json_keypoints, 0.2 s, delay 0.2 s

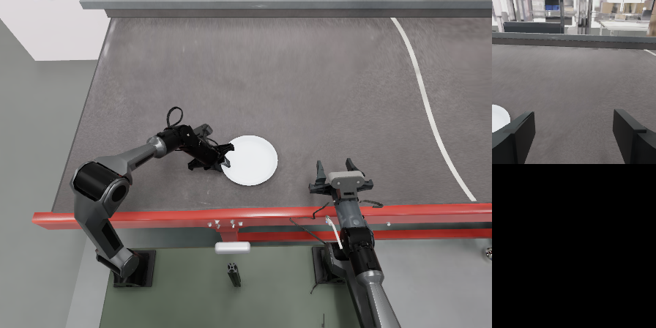R 235 -291 161, 98 3 -18, 4 -100 2, 75. L 304 26 21, 5 -47 -88, -16 87 -47, 26. Camera -150 -48 888, 47 0 -88, -2 -100 -1
{"right": {"points": [116.8, -294.8, 182.8, 232.9, -243.3, 159.9, 236.5, -338.2, 161.4]}, "left": {"points": [297.8, 82.5, 126.7, 300.4, 46.2, 10.1, 307.6, 6.3, 31.7]}}

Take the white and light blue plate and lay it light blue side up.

{"right": {"points": [116.8, -294.7, 182.6, 233.0, -243.9, 159.9, 236.4, -337.6, 161.3]}, "left": {"points": [297.4, 80.8, 118.6, 301.4, 40.1, 4.5, 306.6, 10.3, 20.4]}}
